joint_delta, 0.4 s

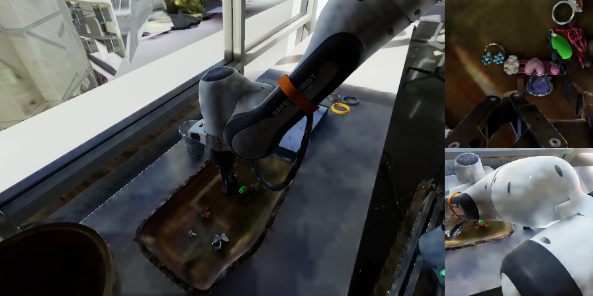R joints 23 22 2 -120 -3 141 -31, 524 247 32, -2 -1 -100, -84 54 1, 49. Camera 203 568 574, 54 -53 -66, -72 -69 -4

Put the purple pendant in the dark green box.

R499504497488500531499499
